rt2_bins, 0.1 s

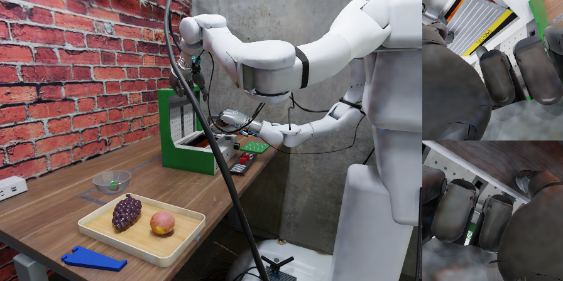R 554 21 156, 85 26 -45, -47 1 -88, 3, tips -13 -150 240, -13 -161 242, -3 -137 150, 18 -140 143, 34 -152 127. L 535 138 292, -26 -32 -91, 96 -2 -26, 41, tips -48 141 239, -47 190 238, -19 146 142, 0 150 131, 19 159 122. Camera 42 970 418, 45 -85 -28, -88 -47 0

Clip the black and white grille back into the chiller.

0 129 130 126 128 128 128 255 128 128 128 128 128 128 128 128 128 128 128 128 128 128 128 128 128 128 128 128 128 134 128 128 128 128 128 128 128 128 128 128 128 128 128 128 128
